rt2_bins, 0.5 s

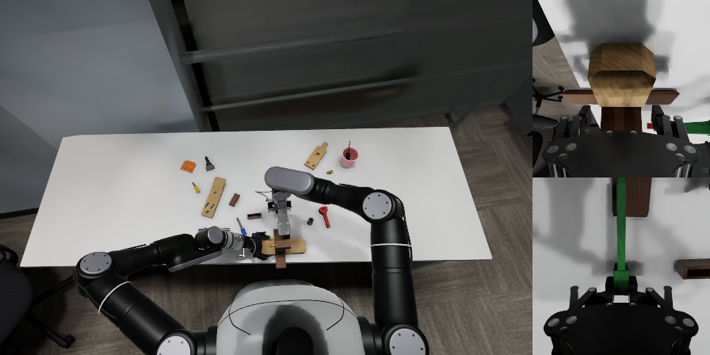R 442 -15 51, 0 0 -100, -3 100 0, 14. L 304 40 48, 1 -71 -70, 100 1 0, 62. Camera 59 29 1159, 43 0 -90, -5 -100 -2

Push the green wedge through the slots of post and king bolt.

0 119 131 127 128 129 127 255 128 128 128 128 128 128 10
